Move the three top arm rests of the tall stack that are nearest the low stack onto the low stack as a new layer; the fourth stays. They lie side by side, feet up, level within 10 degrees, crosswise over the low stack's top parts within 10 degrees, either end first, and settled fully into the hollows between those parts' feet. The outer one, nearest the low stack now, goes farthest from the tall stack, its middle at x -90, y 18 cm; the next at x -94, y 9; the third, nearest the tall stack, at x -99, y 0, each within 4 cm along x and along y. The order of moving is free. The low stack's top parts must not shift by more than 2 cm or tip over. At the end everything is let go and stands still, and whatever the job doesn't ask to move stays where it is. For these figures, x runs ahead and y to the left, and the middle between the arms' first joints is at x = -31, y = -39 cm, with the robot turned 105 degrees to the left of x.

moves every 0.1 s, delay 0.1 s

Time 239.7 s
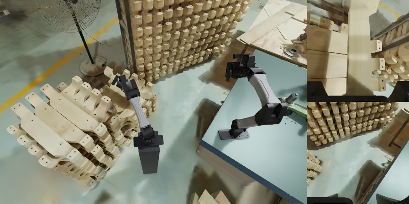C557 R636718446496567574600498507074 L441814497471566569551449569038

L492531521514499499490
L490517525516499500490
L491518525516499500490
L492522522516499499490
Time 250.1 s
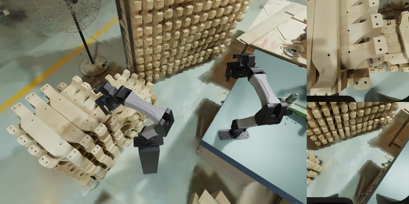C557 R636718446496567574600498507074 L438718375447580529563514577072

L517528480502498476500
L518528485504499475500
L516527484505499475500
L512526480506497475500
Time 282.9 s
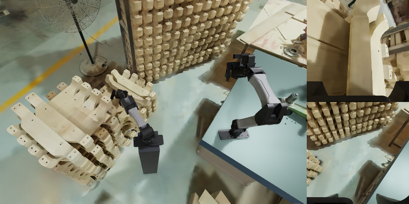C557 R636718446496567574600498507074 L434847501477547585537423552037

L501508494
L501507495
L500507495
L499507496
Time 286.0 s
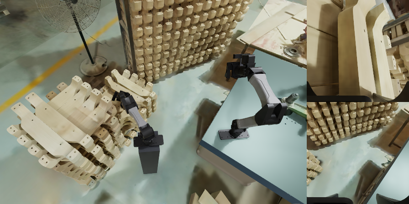C557 R636718446496567574600498507074 L438851495480548586545427551056

L464472482499493497500
L461468481499492498500
L462455481496491501508
L465442483495491504508
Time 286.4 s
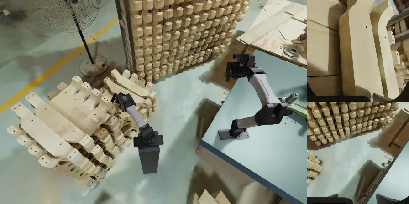C557 R636718446496567574600498507074 L436850487482552584547430553058

L471431482492491507513
L476430478490490508506
L484437470487489507505
L490445462484488507500
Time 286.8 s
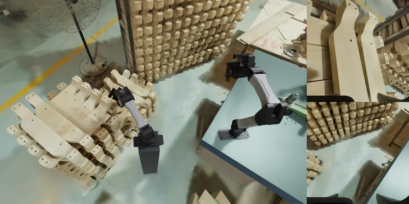C557 R636718446496567574600498507074 L435829484481552583557437553074

L499452457482488505500
L507455453481489504500
L512458450479490503500
L512459447478489502500
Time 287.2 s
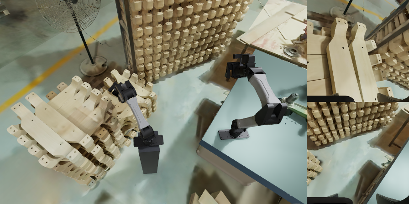C557 R636718446496567574600498507074 L439807478476554581566448554074

L512460444477489502500
L513462441477488502500
L515465438476488502500
L516468435475488502500
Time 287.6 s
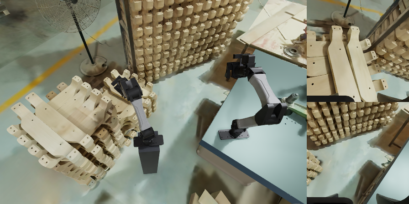C557 R636718446496567574600498507074 L447787471473557577573459555074

L517470432473488502500
L517471430473487502500
L517472427472487503500
L517474424471487503500
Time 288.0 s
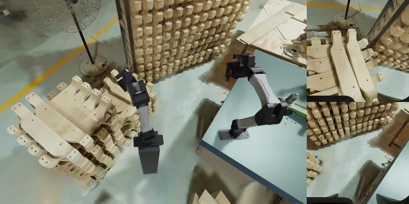C557 R636718446496567574600498507074 L457766464471561574578471555074

L517475422470487503500
L515474422470487504500
L510470423472486504500
L505465422475486505500
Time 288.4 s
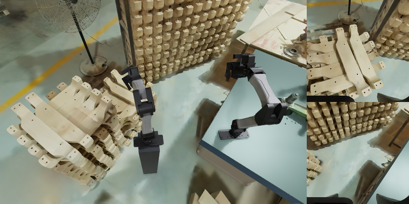C557 R636718446496567574600498507074 L467752453469568566582484555074

L493469414476484503500
L487485425479483501500
L483489420479483499500
L481493421480483498500
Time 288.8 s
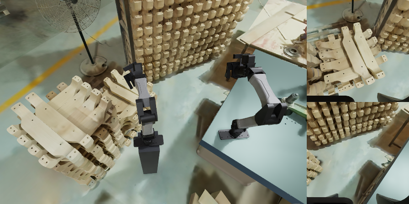C557 R636718446496567574600498507074 L471738441466572561583492556074

L481497431483483498500
L482492433486483497500
L484490434486484496500
L485494441487485496500
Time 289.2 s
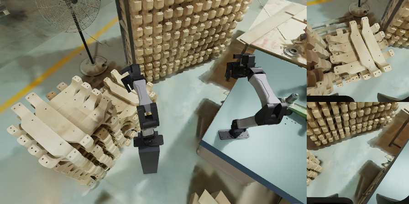C557 R636718446496567574600498507074 L468734429463576554580496560074

L487491438488485496500
L490490435487486494500
L490488429487486493500
L493491439488486494500
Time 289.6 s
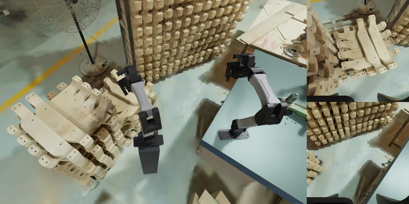C557 R636718446496567574600498507074 L463729420462578550577498563074

L494494437488487494500
L493497434487487492500
L490496428487486492500
L488497427488487492500
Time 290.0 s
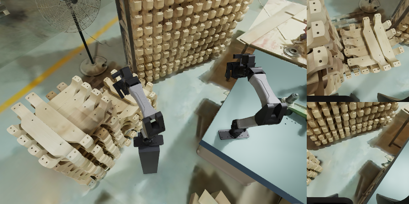C557 R636718446496567574600498507074 L458724409461579546575499566074

L490500429488489492500
L490504431488489491500
L490507433489490490500
L491508436490491490500
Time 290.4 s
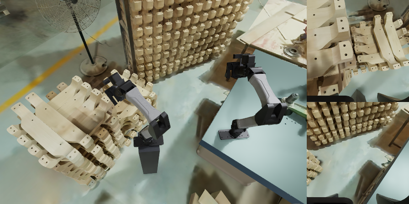C557 R636718446496567574600498507074 L449721395458581541571501570074

L493508438491491490500
L503508453493493490500
L504509455493493489500
L502510453493492487500
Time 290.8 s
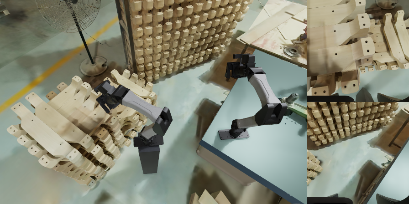C557 R636718446496567574600498507074 L441721383456581538568503573074

L496511446493490486500
L503512455493490486500
L506513459494491486500
L506512458495491485500
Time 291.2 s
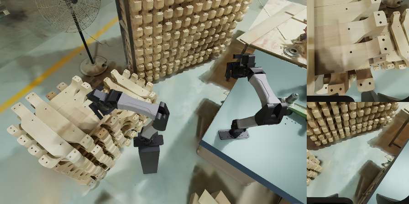C557 R636718446496567574600498507074 L432721372455582535568505573074

L500511450496489485500
L506511458496489485500
L509511462497491485500
L509510461497491484500
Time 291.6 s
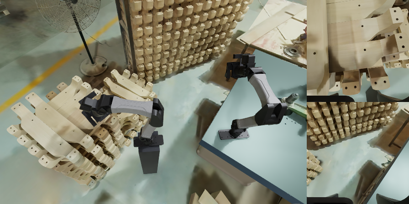C557 R636718446496567574600498507074 L425722362455583533566506575074

L504510455498489484500
L510512462498488484500
L512512464498489484500
L511511463499489483500
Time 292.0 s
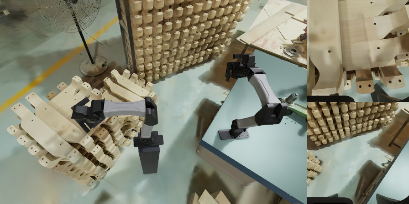C557 R636718446496567574600498507074 L418722352455584531566508575074

L506509459499489484500
L511511463499488483500
L517512470500489483500
L520511475501489483500
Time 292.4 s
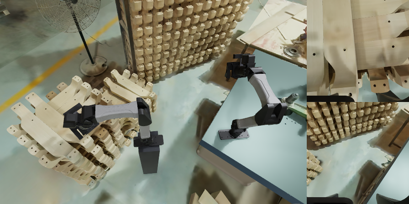C557 R636718446496567574600498507074 L410722343455585528565509575074

L520510476501489483500
L521510476501488483500
L524511479501488483500
L526511482502488483500
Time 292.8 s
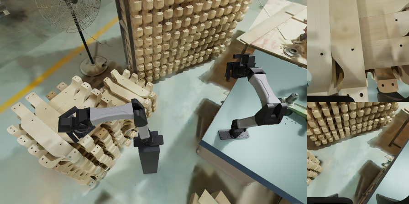C557 R636718446496567574600498507074 L406723338455585528565510575074

L527511483502488483500
L527511483502487483500
L527511483502487483500
L527510484502487483500
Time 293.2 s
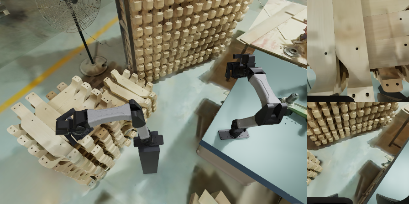C557 R636718446496567574600498507074 L405723335455585527565510575074

L529510486503488483500
L531510488503488483500
L532511490503488483500
L532511491503488483500
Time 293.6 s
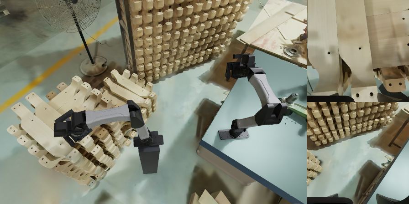C557 R636718446496567574600498507074 L403723334455585527565510575074

L532511491503487483500
L532511491503487483500
L530510493502488484500
L526508496501491486500
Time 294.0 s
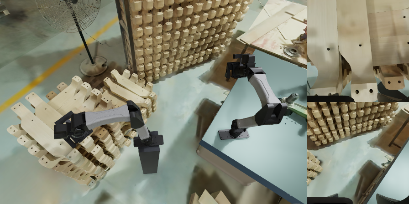C557 R636718446496567574600498507074 L405724332458587527563507578074

L522506499501493488500
L517504500501496491500
L511503500501497494500
L506501501500499497500
